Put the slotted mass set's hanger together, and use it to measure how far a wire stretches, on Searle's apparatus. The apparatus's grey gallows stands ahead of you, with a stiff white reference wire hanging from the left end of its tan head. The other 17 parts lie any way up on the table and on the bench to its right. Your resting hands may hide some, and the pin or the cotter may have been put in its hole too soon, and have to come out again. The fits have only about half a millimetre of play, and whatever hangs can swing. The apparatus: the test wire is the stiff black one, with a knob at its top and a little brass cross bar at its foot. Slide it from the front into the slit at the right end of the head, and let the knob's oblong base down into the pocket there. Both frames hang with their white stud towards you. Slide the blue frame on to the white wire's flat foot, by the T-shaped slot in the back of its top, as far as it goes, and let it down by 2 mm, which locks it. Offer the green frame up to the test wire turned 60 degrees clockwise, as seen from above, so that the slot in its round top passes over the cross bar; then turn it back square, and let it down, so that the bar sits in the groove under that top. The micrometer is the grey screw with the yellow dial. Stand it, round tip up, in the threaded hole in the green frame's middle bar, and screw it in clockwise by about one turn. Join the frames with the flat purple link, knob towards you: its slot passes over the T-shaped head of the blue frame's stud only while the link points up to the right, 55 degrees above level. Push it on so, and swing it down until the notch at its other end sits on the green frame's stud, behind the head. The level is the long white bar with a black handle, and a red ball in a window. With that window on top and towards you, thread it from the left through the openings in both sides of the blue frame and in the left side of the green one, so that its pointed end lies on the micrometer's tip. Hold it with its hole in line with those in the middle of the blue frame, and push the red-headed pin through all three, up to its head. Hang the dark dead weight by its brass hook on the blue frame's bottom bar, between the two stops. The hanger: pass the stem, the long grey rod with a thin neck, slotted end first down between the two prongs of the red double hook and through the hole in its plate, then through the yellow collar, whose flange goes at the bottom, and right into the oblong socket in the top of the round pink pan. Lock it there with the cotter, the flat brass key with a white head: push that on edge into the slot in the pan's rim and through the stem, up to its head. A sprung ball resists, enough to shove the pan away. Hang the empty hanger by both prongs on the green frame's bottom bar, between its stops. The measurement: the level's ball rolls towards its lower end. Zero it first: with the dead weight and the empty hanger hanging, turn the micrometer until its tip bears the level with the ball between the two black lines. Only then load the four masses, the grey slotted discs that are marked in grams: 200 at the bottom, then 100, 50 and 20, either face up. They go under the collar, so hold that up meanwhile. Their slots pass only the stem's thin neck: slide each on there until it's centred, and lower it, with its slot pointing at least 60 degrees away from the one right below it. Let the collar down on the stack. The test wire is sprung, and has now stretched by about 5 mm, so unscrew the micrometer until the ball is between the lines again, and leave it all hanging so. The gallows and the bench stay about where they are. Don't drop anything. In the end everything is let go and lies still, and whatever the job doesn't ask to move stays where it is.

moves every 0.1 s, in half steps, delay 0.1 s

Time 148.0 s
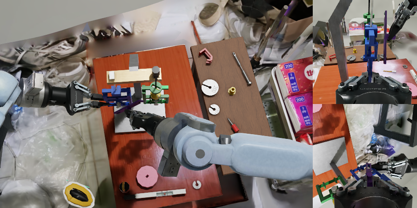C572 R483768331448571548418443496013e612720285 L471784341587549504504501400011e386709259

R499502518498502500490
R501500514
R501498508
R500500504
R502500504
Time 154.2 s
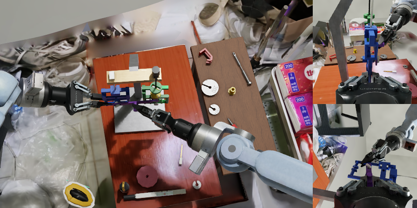C572 R486774337414519548479402501013e625725260 L471784341587549504504501400011e386709259

R504506500498500506490
R502504500498500506490
R500504500500500506490
R500504500500500506490
R502504500498498506490
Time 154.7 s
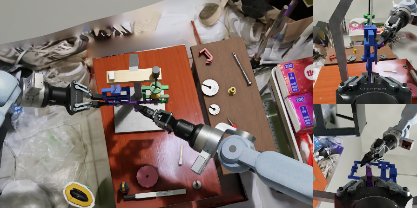C572 R487775337413514548484401501013e624727259 L471784341587549504504501400011e386709259

R502504500498498506490
R502504502500500506490
R500504500500500506490
R500504498500500506490
R500504498498500506490
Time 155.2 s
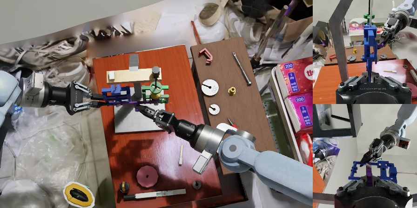C572 R487775337412509547490401501013e623728259 L471784341587549504504501400011e386709259

R498506498498500506490
R500504500500500506490
R500504500500500506490
R500506500498500506490
R498506498498500506490
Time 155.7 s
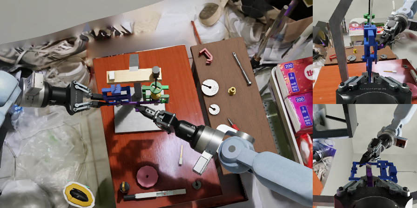C572 R487776337412505547495400501013e621730259 L471784341587549504504501400011e386709259

R500504498500500506490
R500504498500498506490
R500504498
hold
hold
